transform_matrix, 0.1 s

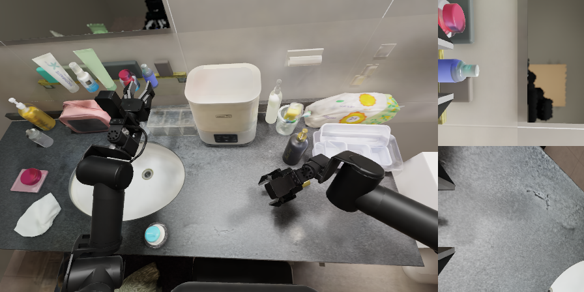R 343 -84 79, -11 52 -85, 87 47 17, 65. L 618 328 317, 100 -3 1, -3 -100 0, 50. Camera 153 3 792, 46 11 -88, 6 -99 -10
right matrix: -0.486 0.867 -0.110 0.343 0.716 0.467 0.519 -0.084 0.501 0.174 -0.848 0.079; gripper: 0.065
left matrix: -0.010 -0.028 1.000 0.618 -0.002 -1.000 -0.028 0.328 1.000 -0.002 0.010 0.317; gripper: 0.050

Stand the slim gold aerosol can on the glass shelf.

right matrix: -0.461 0.880 -0.110 0.367 0.817 0.470 0.333 -0.145 0.345 0.064 -0.936 0.073; gripper: 0.066
left matrix: -0.011 -0.027 1.000 0.618 -0.002 -1.000 -0.027 0.328 1.000 -0.002 0.011 0.317; gripper: 0.051
